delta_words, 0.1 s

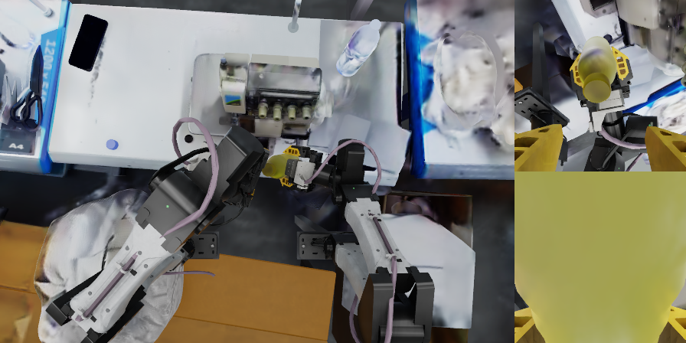R 65 774 70, -85 45 27, 18 -24 95, 58. L -14 581 39, 38 90 21, 35 -35 87, 56. Camera 1166, -1 100 7, 100 1 0

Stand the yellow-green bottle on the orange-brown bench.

R left 13 up 14 away 2 tipaway 1 ccw 4 tipleft 2 close 40 L left 2 down 9 near 6 ccw 1 tipleft 3 open 1
